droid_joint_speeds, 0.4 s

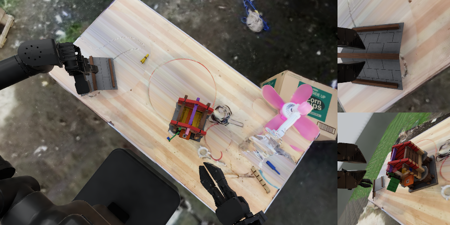R joints -67 -100 72 -138 133 -2 -29, 369 -142 303, 35 83 -44, -88 13 -46, 15. L joints -99 88 -108 -103 -24 -18 -73, 395 490 102, 17 20 -96, -77 64 0, 25. Camera 342 -12 985, 14 11 -98, 62 -78 0

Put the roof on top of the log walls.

[0.00, 0.00, 0.00, 0.00, 0.00, 0.00, 0.00, 0.86, 0.05, -0.04, -0.04, 0.06, -0.04, 0.02, 0.09, 0.76]
